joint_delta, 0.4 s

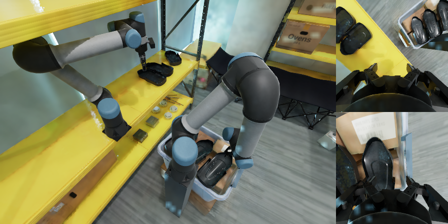R joints -237 -59 139 -160 -99 -40, 267 -481 -115, -23 7 -97, -28 -96 0, 85. L joints -204 -117 115 -89 -89 19, 333 250 319, 2 1 -100, -68 -73 -2, 85. Camera -351 -385 848, 58 38 -72, 54 -84 0

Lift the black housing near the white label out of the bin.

R490516509482499481500
